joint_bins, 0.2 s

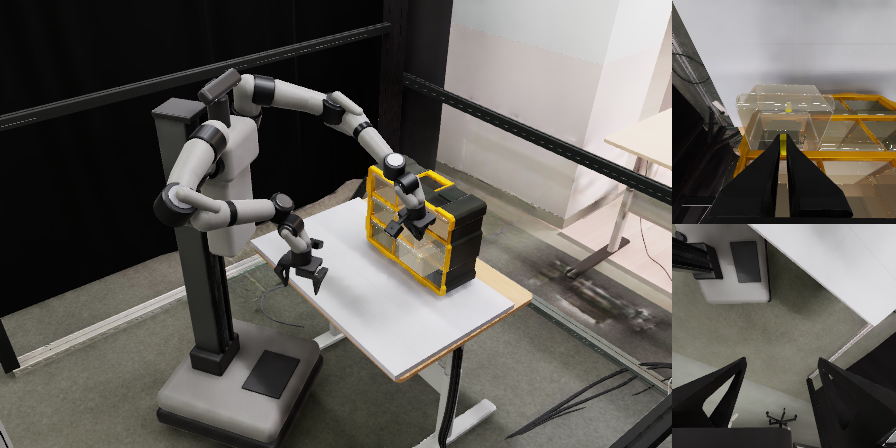R joints -55 74 -75 -140 -7 59 -59, 303 -198 204, -1 -4 -100, 100 -4 -1, 89. L joints -73 22 -73 -67 -20 7 -74, 561 109 231, 12 18 -98, -83 56 0, 7. Camera 831 -1395 1307, -28 78 -56, 94 34 0

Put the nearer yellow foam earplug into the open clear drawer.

128 128 128 128 128 128 128 252 132 124 131 137 123 124 130 21
